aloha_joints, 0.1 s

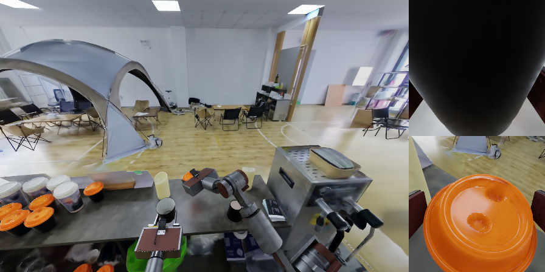R joints 139 -101 -120 -76 14 62 -7, 626 76 144, 72 50 -48, 62 -77 15, 82. L joints -68 -95 148 -109 99 55 -74, 451 165 93, 100 3 -7, 3 -100 -1, 67. Torso joints 264. Base. Camera 49 1 678, 90 0 -44, 0 -100 0
[-1.184, -1.651, 2.581, -1.907, 1.728, 0.956, -1.296, 0.80, 2.429, -1.769, -2.087, -1.323, 0.253, 1.075, -0.114, 0.97, 0.264, 0.000, 0.000, 0.000]

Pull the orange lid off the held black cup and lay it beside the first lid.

[-1.184, -1.651, 2.581, -1.907, 1.728, 0.956, -1.296, 0.77, 2.345, -1.730, -1.942, -1.211, 0.255, 0.926, -0.288, 0.81, 0.264, 0.000, 0.000, 0.000]
